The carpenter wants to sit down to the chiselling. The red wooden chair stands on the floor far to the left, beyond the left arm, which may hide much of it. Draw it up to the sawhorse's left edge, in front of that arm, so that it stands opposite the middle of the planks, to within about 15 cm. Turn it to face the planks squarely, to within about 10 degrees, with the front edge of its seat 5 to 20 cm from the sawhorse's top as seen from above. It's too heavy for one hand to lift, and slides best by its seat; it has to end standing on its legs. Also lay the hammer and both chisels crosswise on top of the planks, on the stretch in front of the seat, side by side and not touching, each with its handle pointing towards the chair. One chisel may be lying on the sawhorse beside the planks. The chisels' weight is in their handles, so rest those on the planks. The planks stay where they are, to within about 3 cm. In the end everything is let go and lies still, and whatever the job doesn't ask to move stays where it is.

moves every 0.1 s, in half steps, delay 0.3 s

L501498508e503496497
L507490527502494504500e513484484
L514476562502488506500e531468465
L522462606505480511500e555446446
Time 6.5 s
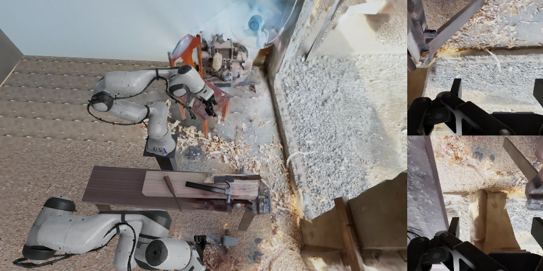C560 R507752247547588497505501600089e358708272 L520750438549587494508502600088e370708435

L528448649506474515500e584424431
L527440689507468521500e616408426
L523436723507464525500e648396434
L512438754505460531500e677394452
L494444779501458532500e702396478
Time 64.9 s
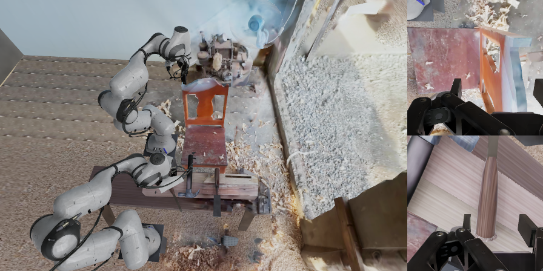C560 R445808346498600501413499451063e373695264 L472742495499600503508497600088e399694402

R514558492499508498500
R510548498499506498500
R509542500
R507536501
R507532501
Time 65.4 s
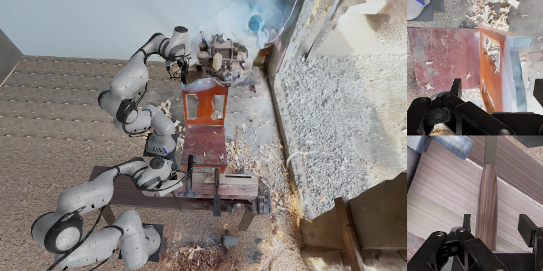C560 R445817344500600500412500453063e374695267 L472742495499600503508497600088e399694402

R507530501
R507528501
R506526499
R506524499e507498525
R506518499499502498460e502500521
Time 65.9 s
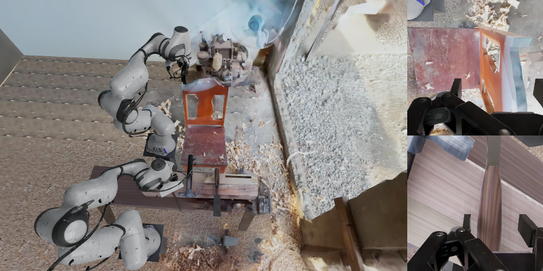C560 R446822344499600500411500454063e378692271 L472742495499600503508497600088e399694402

R508512499499502498460
R509508500499500498460
R508506503501500497460
R507506501501500497460
R505506502499500498468
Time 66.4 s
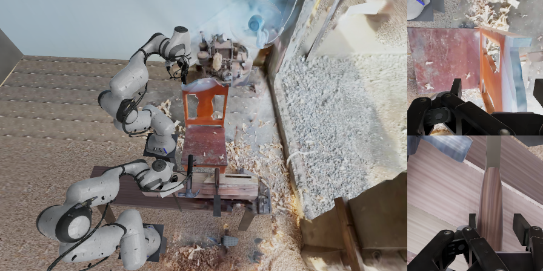C560 R445824344499600500411499455047e379692273 L472742495499600503508497600088e399694402

R505506502499500498471
R505506502499500498471
R505506502499500498471
R505506502
R504506500
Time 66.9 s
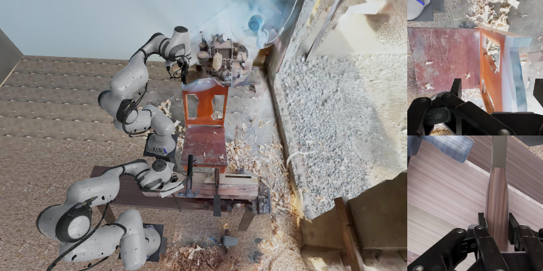C560 R446824344499600500411499455029e379692273 L472742495499600503508497600088e399694402

R504506500
R504506500
R504506500
R504506500
R504506500
R504506500
R504506500
R504506500
R504506500
R504506500
R505470502499504498490
R507436501499508498490
R528414503499514498490
R550402509500518496490
R573418508499520494490
R589438505498522494490
R595456503497522497490
R598468505496522500490
R598474510494522502490
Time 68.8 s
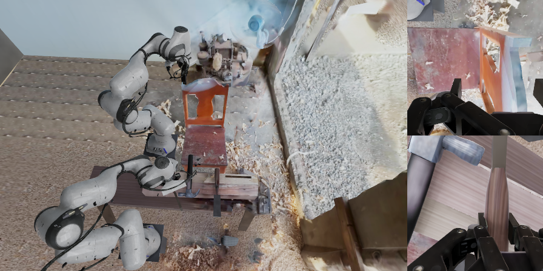C560 R452813345499600502408500461029e374695272 L472742495499600503508497600088e399694402

R593478514495522504490
R595486518497522503490
R596492521497520503490
R595494522498518501490
R598500525498518501490
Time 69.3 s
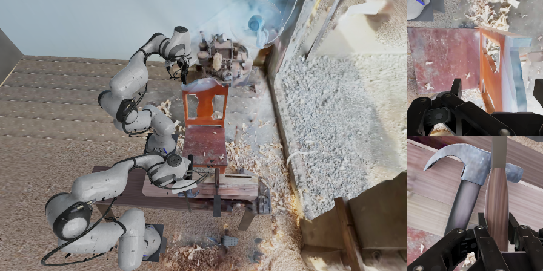C560 R470808344501600501404501472029e381692281 L472742495499600503508497600088e399694402

R601504526500518500490
R600506524500518500490
R601510526500518500490
R603512527501518502490e661476485
R593510529503516501490e662480467
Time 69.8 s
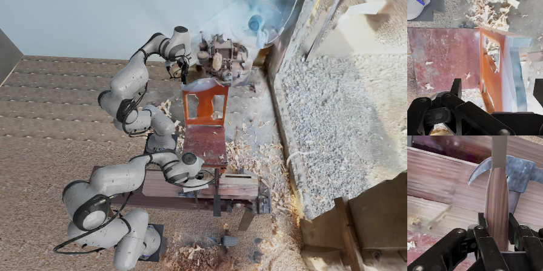C560 R486808345500600500402500482029e397688288 L472742495499600503508497600088e399694402

R573528532505522502490
R551542532508528503490
R531546532510528502490
R515542535512520503490
R509536535512514503490
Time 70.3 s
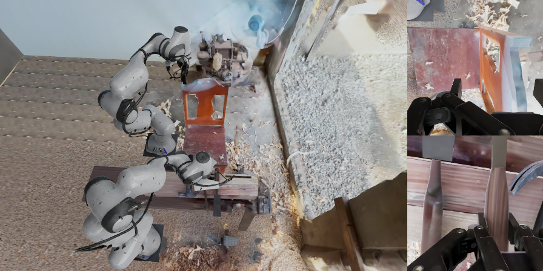C560 R502813345502600495400501492029e420685287 L472742495499600503508497600088e399694402

R508522529510508502490
R508518525506506499490
R511512521504504498490
R514508518502504495490
R513506516502504495490
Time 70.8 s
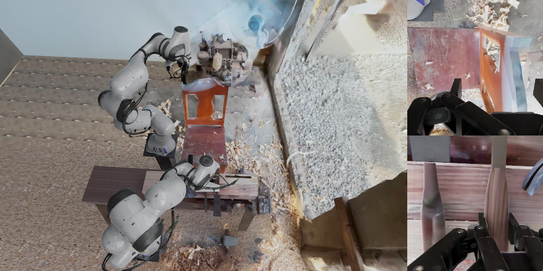C560 R503821347498600499400498501029e442686275 L472742495499600503508497600088e399694402

R514508513502504495490
R514508513500504496490
R514510512
R513510514
R511512510
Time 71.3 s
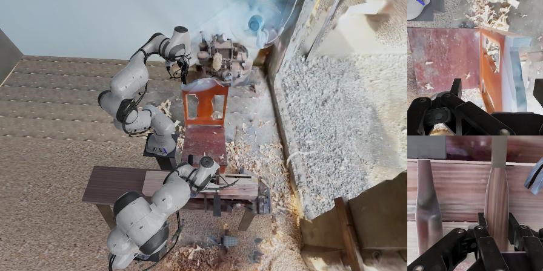C560 R503824348498600500400498502029e447687273 L472742495499600503508497600088e399694402

R508512509
R500500500500500500490
hold
R500490500
R500490500
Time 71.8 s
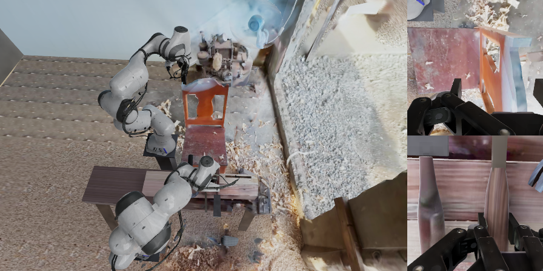C560 R504824348499600499400499502029e449688273 L472742495499600503508497600088e399694402

R500490500500500500528
R501492497499500498528
R503492497497500499528
R502494495497500499521
R502494495497500499512
